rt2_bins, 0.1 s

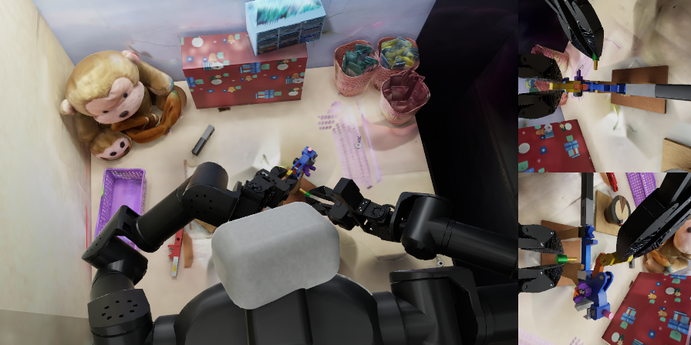R 347 -140 146, 54 53 -65, 73 -68 5, 13. L 387 -83 223, 49 -44 -75, 66 75 0, 10. Camera 6 15 1266, 35 -2 -93, -10 -99 -2

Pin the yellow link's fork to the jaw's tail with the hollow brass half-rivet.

0 128 128 128 128 128 128 255 128 129 127 128 126 128 255
